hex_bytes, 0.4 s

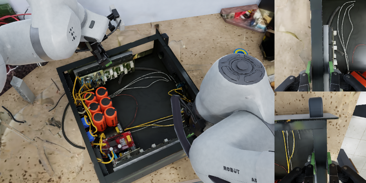R 156 665 219, 0 100 -1, 42 -1 -91, 25. L -103 662 496, 30 94 15, 44 1 -90, 37. Camera 771, 0 87 49, 100 0 0

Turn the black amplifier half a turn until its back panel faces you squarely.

81C7F68008007FF7C7FF07D681B7E981C8047C0FFD
